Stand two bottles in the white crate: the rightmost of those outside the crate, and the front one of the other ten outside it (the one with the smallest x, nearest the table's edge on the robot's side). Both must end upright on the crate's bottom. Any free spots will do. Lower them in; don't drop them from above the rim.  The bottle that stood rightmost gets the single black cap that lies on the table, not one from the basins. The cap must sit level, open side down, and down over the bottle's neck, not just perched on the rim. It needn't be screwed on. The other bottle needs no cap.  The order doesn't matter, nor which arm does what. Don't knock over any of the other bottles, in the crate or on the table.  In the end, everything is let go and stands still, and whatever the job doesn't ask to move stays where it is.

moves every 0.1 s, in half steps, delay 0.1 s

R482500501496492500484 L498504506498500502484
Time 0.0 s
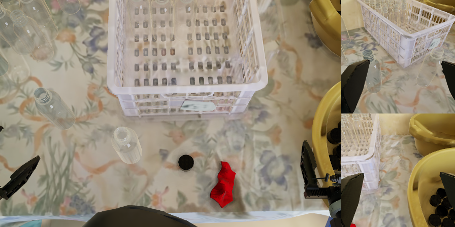C570 R568628288500529596600500500082e543641224 L441630289564522574577489437082e438640225

R464500505494482500484 L499506510496498502484
R438500507490470499492 L495512518494498504492
R421500510488462499500 L494514525493498507500e480486498
R411500511488456497500 L494516527493498509500e476484498
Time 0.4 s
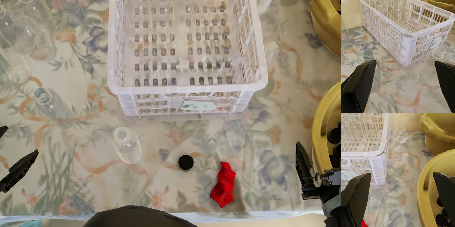C570 R562629289490533594599500511066e545640224 L441631291563524574577489438067e437640226

R407504512488454499500 L498516526495498506500
R409510511488454497500 L498516528495498506500
R409512511488454497500 L494516529493498509500
R411516511488454495500 L490518527493496509500
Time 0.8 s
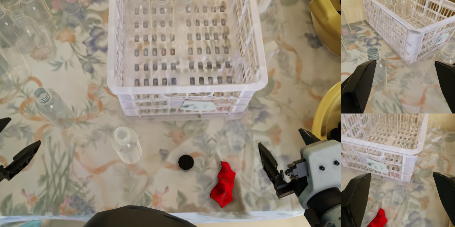C570 R544630292463541583591499541066e549638227 L440634297561531573578490439067e434638227

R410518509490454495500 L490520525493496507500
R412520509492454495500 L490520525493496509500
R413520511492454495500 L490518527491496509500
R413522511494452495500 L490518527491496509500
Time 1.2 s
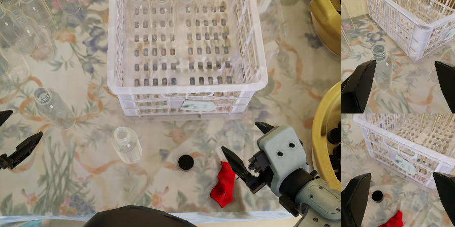C570 R530633294445547569578500562066e550637231 L439637301559536572579490440067e432637230

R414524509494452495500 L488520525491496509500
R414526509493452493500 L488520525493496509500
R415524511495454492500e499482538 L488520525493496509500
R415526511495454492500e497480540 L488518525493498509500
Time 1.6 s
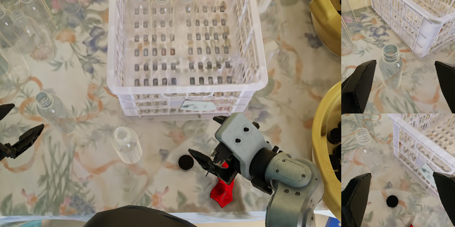C570 R514637296430552549557500582066e548635237 L438640305556542571581490442067e430636234

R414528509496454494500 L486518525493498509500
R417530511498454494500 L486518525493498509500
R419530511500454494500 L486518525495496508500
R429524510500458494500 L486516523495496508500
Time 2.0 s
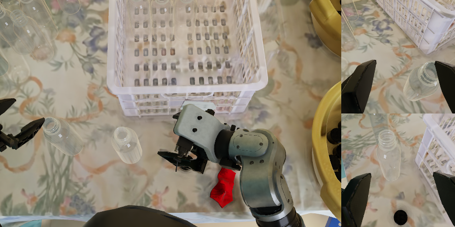C570 R499643298422557526532501595066e546632245 L437644309554548569582490443067e428635238

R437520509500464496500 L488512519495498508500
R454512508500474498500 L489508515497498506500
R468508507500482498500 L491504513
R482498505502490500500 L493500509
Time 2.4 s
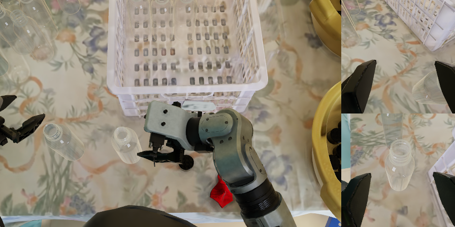C570 R488648299421560509512501599066e541629251 L435647312552552568582490444067e428634240

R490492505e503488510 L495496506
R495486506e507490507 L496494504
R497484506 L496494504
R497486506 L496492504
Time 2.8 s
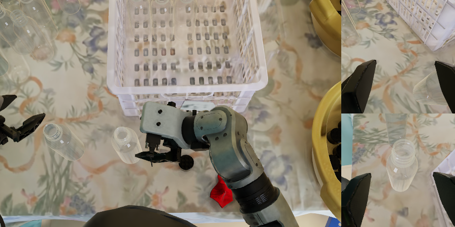C570 R487649299421561506509502600066e541627252 L435648312552552568583490444067e428634241

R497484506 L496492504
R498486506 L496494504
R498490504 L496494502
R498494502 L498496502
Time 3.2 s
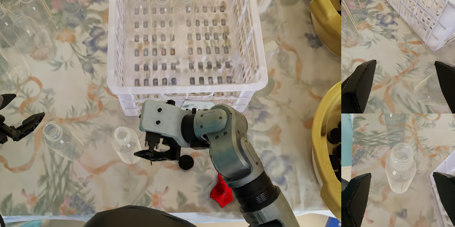C570 R487648299420560506508501600066e541627253 L435647313551552568583491445067e428634241

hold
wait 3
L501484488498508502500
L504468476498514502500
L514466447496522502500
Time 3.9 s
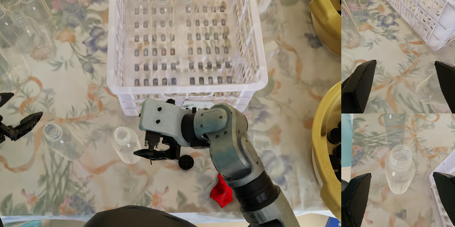C570 R487647299420560507509500600066e541627253 L434644311552554567581494442067e426633239

L524472426494528500500
L528492425496524500500
L531510433498518498500
L524518454500512498500
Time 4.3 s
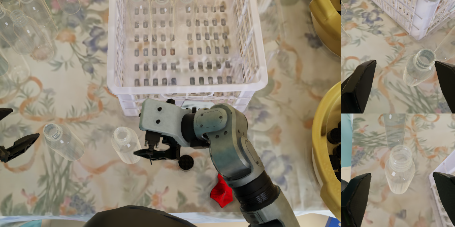C570 R487647299420560507509500600066e541627253 L437642300559556558573493432067e425630234

L517516466500510500500
L511510483e500494480
L505508490e497492486
L506504496
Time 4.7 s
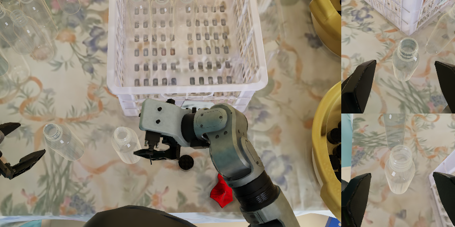C570 R487647299420560507509500600066e541627253 L440645295561556555570494429067e426631228

L504502498
L502504498
L502504496
L500504496
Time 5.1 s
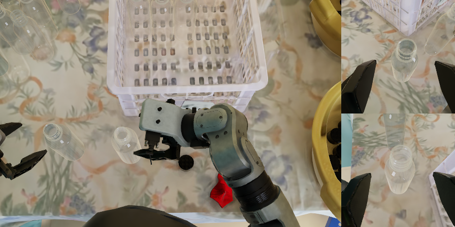C570 R487647299420560507509500600066e541627253 L440644295562556555569494428067e426631227

hold
hold
hold
hold
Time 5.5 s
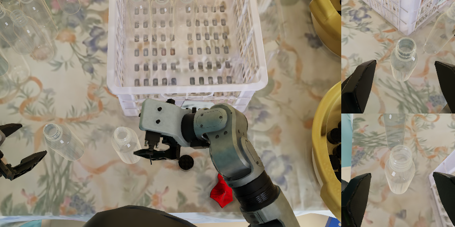C570 R487647299420560507509500600066e540627253 L440645295562556555570493429067e426631228

R480510502500500500495 L513514513500498500495
R458518505500500500495 L526528526500498500495
R452526506 L531534534
R458528507 L529536530
R470524504500500496490 L520530522496500502490
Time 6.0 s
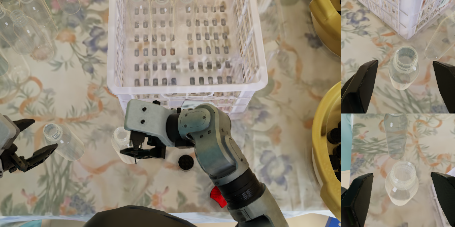C570 R479649300419558506508501600062e536627254 L445648299563555555570493429062e427633230

R478518504500500496490 L515522515498500502490
R490514503500500496485 L509514509498500502485
R494510500502500498489 L505506508500500502489
R498508500502500498467 L500502506500500502467
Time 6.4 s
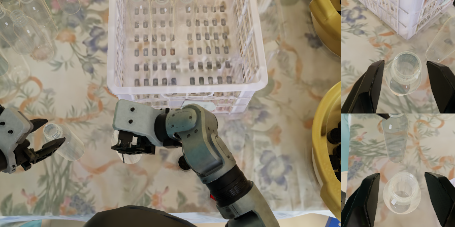C570 R476651301420559506509501600045e533627255 L447652301563556554570491429045e428634232

R500506500502500498472 L498500504502500502472
R500506498500500498486 L498500502502500502486
R502506498500500498491 L500500504502500502491
R502506498500500498492 L500498504500500502491
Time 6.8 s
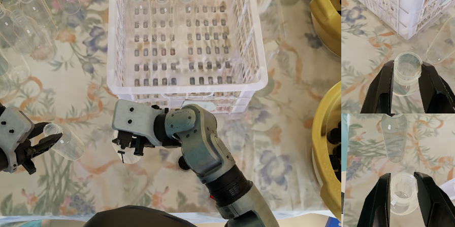C570 R475651301420559507509500600024e533627255 L447653301563556554569492429024e428634232

R500506498500500498492 L500500502500500502491
R502506498
R502506500
R502506500
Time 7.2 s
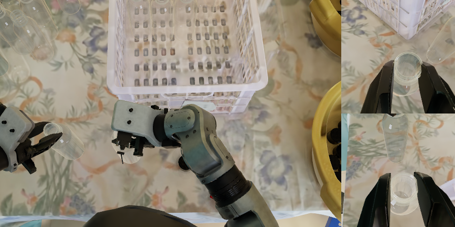C570 R475651301420559507508500600024e533627255 L447653302562556554570492429024e428634233

R502506500
R502504500
R502504500
R502504500
R502504500
R502478500 L500474500
R504452500 L500450502
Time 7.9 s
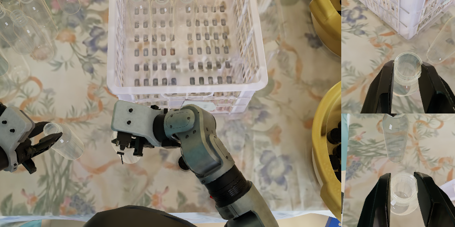C570 R475651301420560507509500600024e533626255 L447652302562557555570493429024e428634233

R506408503500504504490 L503414516502502496490
R509372507503506510490 L510392529503504494490
R513356507503508514490 L513384541503504492490
R515356507501510516490 L516390545501504490490
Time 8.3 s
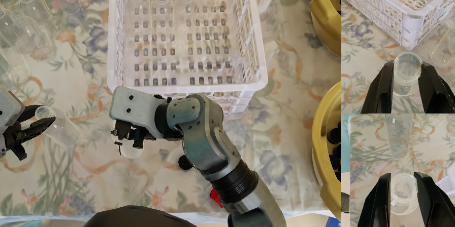C570 R477637302420560510513500599024e534622258 L448637306563555555568495427024e424629242

R517356509501510516490 L514394547499504488490
R519358509501512516490 L514398549499504488490
R536370523503518514490 L516400549499506488490
R551382534501524512490 L518402551497506488490
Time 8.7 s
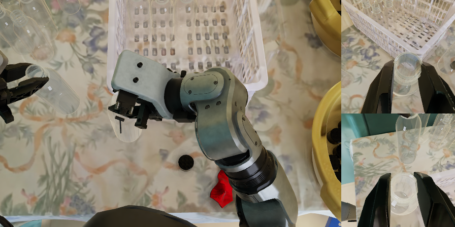C570 R481613305418554518520499598023e535611264 L451616316567550555565496424024e421617258

R575420558501532508490 L540418553495508492490
R588454573498538504490 L563438555494512495490
R597480584498542500490 L590480549488514501490
R599486588500542496490e524458498 L602514542487516507490
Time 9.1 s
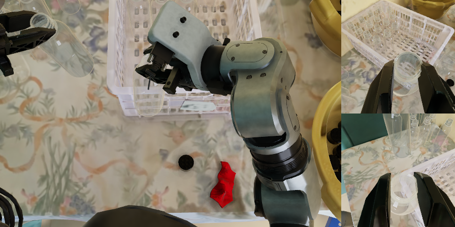C570 R494602315422552534540501591023e539601265 L461598326574544551559496419024e425604270

R602492590500542496490e516454499 L611538535485516511490
R599494588500540496490 L611542533487514511490
R589518581500540496490 L595556532491512511490
R586538575500542496490 L581574530493512511490
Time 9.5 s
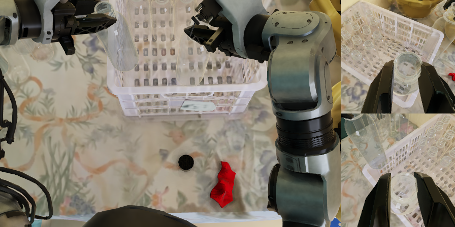C570 R513604330436556552564502577023e541595265 L482603331577551538548492413024e436602280

R560572551500534496490 L546592520499512508490
R532592529502526496490 L523602512500512506490
R509602513504518496490 L505604508504510502490
R499596510506514496490 L509594507508512499490
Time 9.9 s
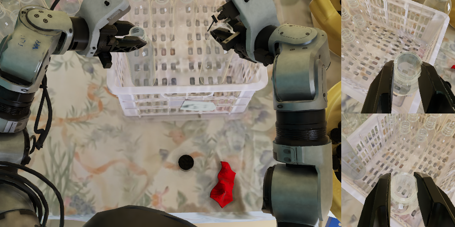C570 R524626337451562562580503560023e540602265 L491627333576559527541489409024e441612282

R497582510508508497490 L505584510508508497490
R497570510510504497490 L503572512510504497490
R497552510510502497490 L503558510508502497490
R497542510508500499490 L503544510508500497490
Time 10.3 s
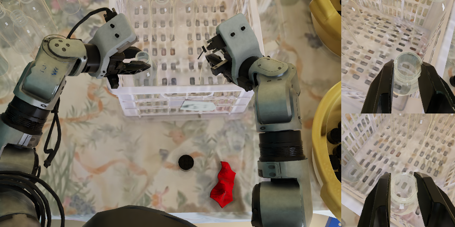C570 R523644337455563564583502556023e539613262 L491645332577558525538490408024e441621278

R499524510508498499490 L503526512506500498490
R499516510508498499490 L501516510
R499504508506498500490 L501506510
R498502506 L503502508
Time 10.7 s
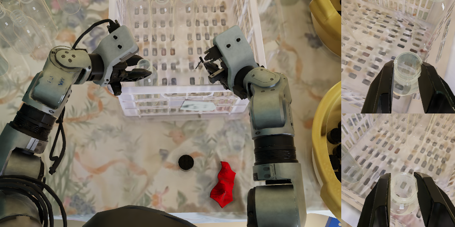C570 R523648338455561565582501557024e538615262 L491649333578557526537491408024e442624277

L500500504
hold
hold
hold
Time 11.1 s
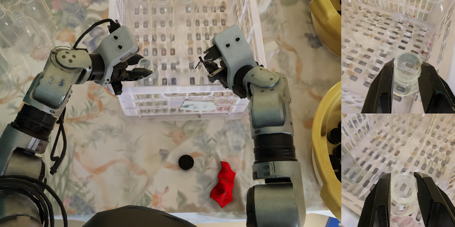C570 R523648338454560566582500557023e538614262 L491650333578556526537492407024e442624277

R500502498500500500523 L500500502500498500523
R500502498500500500523 L500500502500498500523
R498496500502500500515 L500496502502500500515
R495482508506498500500 L502490504
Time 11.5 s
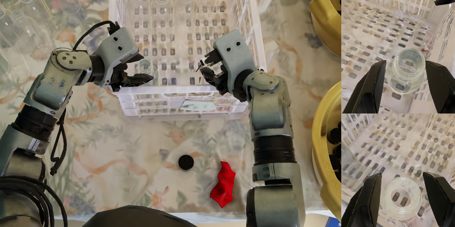C570 R524651337455562565583502556044e538615261 L491651333577557527538491408045e442624277

R497486506 L502490504
R498492504 L502492504
R498494502 L500496502
R507478489500500500514 L483478493500500500514
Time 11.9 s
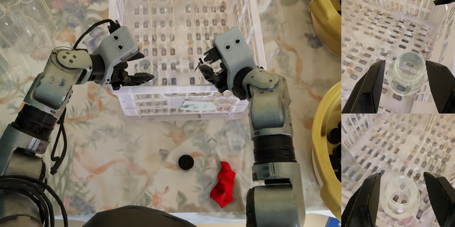C570 R523649338455561566582500557045e539615261 L491650334578557527538492408046e441624277

R518462474500500500514 L467460487500500500514
R536444451500498500507 L468446450498508500507
R549436436 L481444419498518498500
R564448429 L515464390498530498500
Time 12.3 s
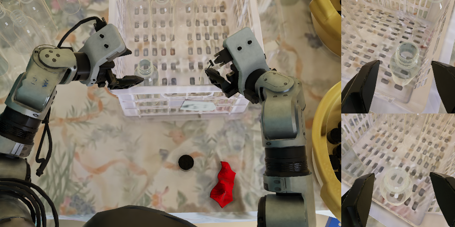C570 R529642333456561566583499556059e544618258 L485644329577558526536493407059e436622274

R572466426500494502500 L542484378498536498500
R571480434500494504500 L553520381498534500500
R564482445500496504500 L549548390500528502500
R545486460500496506500 L543578414500518500500
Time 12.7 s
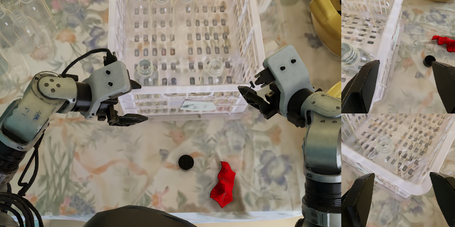C570 R542637321455561565581498558059e555620249 L491644309580559509517491402059e431624267

R538490471 L540598430502512502500
R521494484 L532614451
R511496493 L529624458502500504500
R506498498 L523616466
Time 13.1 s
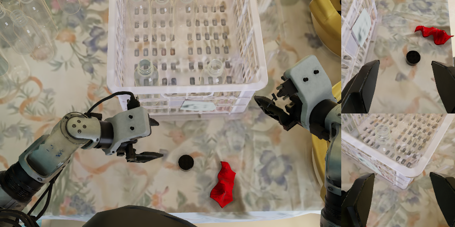C570 R547635316453561564580499560059e559620245 L498661297581559504511491401059e432632259

R508500497 L519606468
R508500497 L512580475
R508500497 L508562477500500504500
R506502498 L503534484
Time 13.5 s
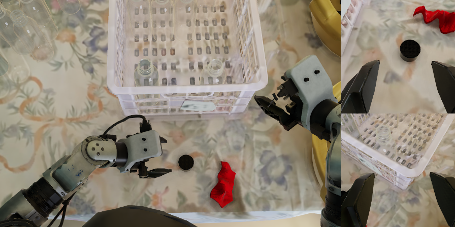C570 R547635316452560564580499560059e559620245 L501677293580559506512493401059e436638254

R504502498 L501518486
L499510488
L499508490
L501508490
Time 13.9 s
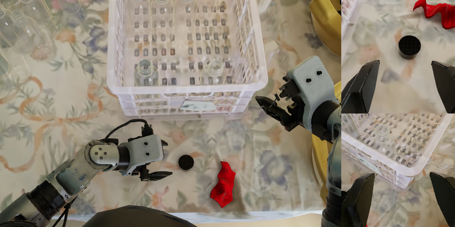C570 R548635316452560564580500559059e560620245 L501679292580560506513494401059e437639253

L501508490
L501506492
L500502494
hold
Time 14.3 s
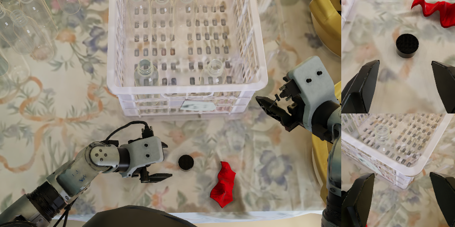C570 R548635316453560564581500559059e560620245 L501680291579560506513493401059e437639253

hold
hold
hold
L516512503
L533524505
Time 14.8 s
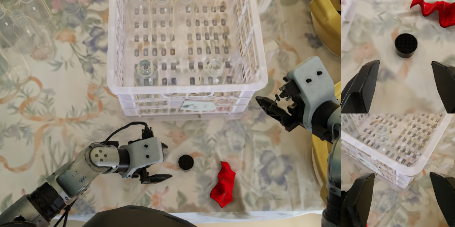C570 R548635316453560564581500559059e560620245 L502680291580560505512492401059e438640253

L539534505
L534536503
L530532504
L528528504
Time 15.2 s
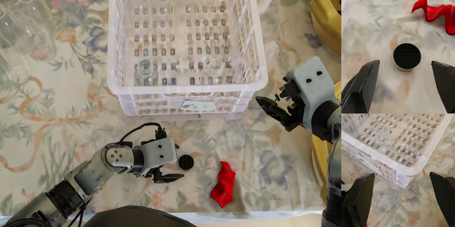C570 R548635316453560564581500559059e560620245 L509685292580560506513492401059e443642255

L520522502
L514518501
L510510499
L508506499
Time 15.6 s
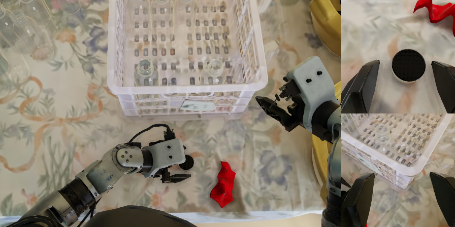C570 R548635316453560564581500559059e560620245 L512688292580560506513492401059e447643256

L506502500500500500465
L504500502500500500465
L504498500500500500479
L502500500500500500489
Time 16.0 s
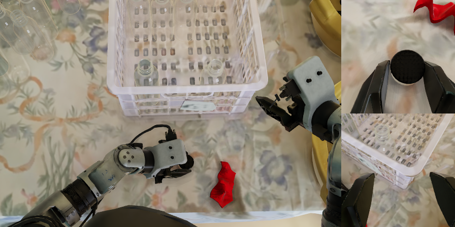C570 R548635316453560564581500559059e560620245 L512689292579561506513492401035e448643256

L502500500500500500489
L502500500500502500489
hold
hold
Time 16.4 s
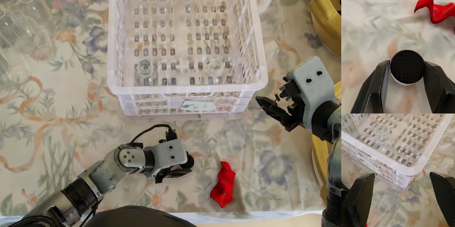C570 R548635316453560564581500559059e560620245 L513689292579561506513492401035e448643256

hold
hold
L502474494
L503450486
L504410500
